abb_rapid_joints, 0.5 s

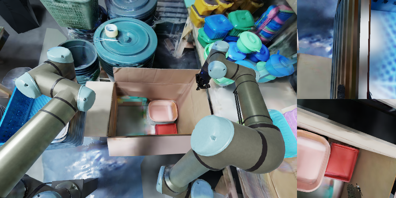R joints 68 -70 86 -96 -97 -127, 571 -451 807, -22 -5 -98, -93 -28 22, 0. L joints 65 -90 102 -85 -90 -29, 420 282 856, -27 13 -96, -6 99 15, 20. Camera 139 5 1574, 41 -14 -90, -5 -99 13
T_ROB_R: MoveAbsJ [68.1,-69.6,85.5,-95.9,-96.9,-127.5], vmax, fine, tool0;
T_ROB_R: g_MoveTo 0.0;
T_ROB_L: MoveAbsJ [64.9,-89.8,101.6,-85.3,-90.3,-29.1], vmax, fine, tool0;
T_ROB_L: g_MoveTo 19.9;

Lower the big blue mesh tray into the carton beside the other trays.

T_ROB_R: MoveAbsJ [55.2,-65.5,80.3,-92.1,-93.0,-121.9], vmax, fine, tool0;
T_ROB_L: MoveAbsJ [54.2,-74.3,83.6,-83.1,-92.5,-36.9], vmax, fine, tool0;
T_ROB_L: g_MoveTo 0.0;
